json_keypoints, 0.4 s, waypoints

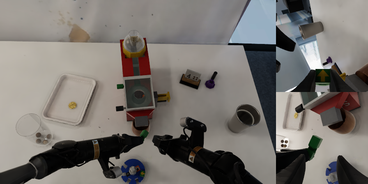R 192 -96 217, 49 55 -67, -1 -77 -64, 39. L 202 -20 177, 30 -87 -38, 14 44 -89, 18. Camera -5 -18 854, 50 0 -86, 2 -100 1
{"right": {"points": [133.4, -162.7, 297.1, 192.7, -73.5, 235.5, 192.3, -118.9, 197.7]}, "left": {"points": [166.3, 85.1, 223.2, 204.5, -11.6, 160.2, 199.0, -28.3, 194.1]}}

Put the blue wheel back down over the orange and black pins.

{"right": {"points": [111.0, -143.6, 235.5, 157.8, -43.5, 179.8, 186.2, -89.6, 153.4]}, "left": {"points": [140.3, 124.8, 198.1, 176.0, 32.8, 129.0, 185.9, 26.6, 145.3]}}
